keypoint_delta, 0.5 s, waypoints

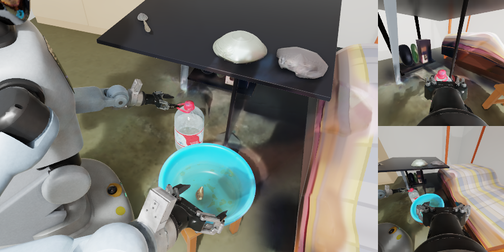R 51 599 341, 52 56 65, 78 -2 -62, 104. L -59 949 1071, 84 42 36, 39 0 -92, 69. Camera 1339, 1 72 69, 100 -1 0

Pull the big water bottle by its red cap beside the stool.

L566541537497503505501503496
